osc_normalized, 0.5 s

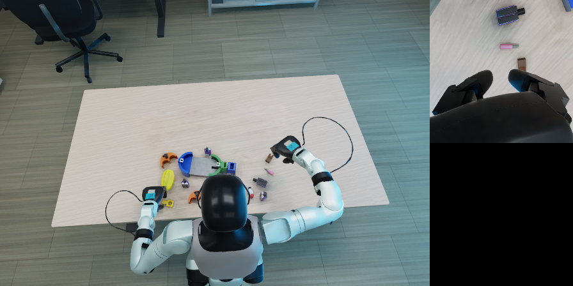R 301 -248 175, 0 0 -100, 70 72 0, 20, tips -11 68 125, -10 95 123, -47 42 56. L 190 267 23, -6 -17 -98, 97 -22 -2, 30, tips 11 62 126, 12 100 130, 46 40 54. Camera -112 27 1105, 47 -1 -88, -5 -100 -2

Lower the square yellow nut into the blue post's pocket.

[0.000, 0.000, 0.000, 0.000, 0.000, 0.000, 0.45, -0.001, -0.006, 0.001, 0.000, 0.000, 0.000, 0.000, 0.000, 0.000, -0.004, -0.002, -0.055, 0.000, 0.000, 0.000, 0.47, 0.000, 0.000, 0.000, 0.000, 0.000, 0.000, 0.000, 0.000, 0.000]
